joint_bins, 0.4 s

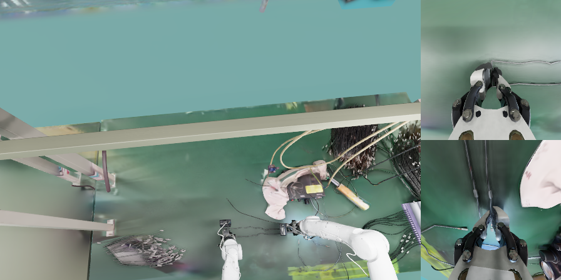R joints -161 91 105 -84 14 -13 6, 396 -81 14, 3 26 -96, 99 -16 -1, 2. L joints 78 -58 -72 -91 56 10 -60, 436 313 14, 42 -4 -91, -8 -100 0, 2. Camera 427 423 1628, 37 -6 -93, -17 -99 0

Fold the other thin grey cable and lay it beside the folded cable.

128 127 128 128 127 129 127 35 128 129 127 128 127 127 128 55
